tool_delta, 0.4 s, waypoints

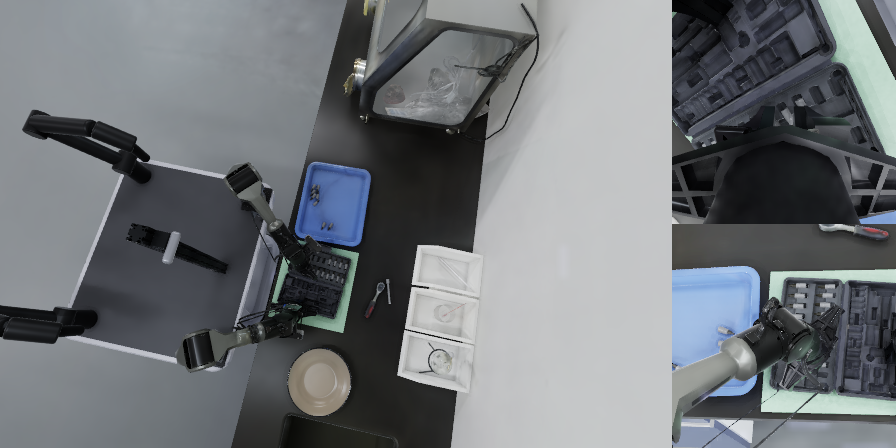R -127 1307 40, 10 94 34, 99 -5 -15, 0. L -102 1292 163, 16 96 -21, -66 27 71, 17. Camera 1337, 1 97 26, 100 -1 0

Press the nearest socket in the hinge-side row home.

R495496510502498501500 L495497501503497510501
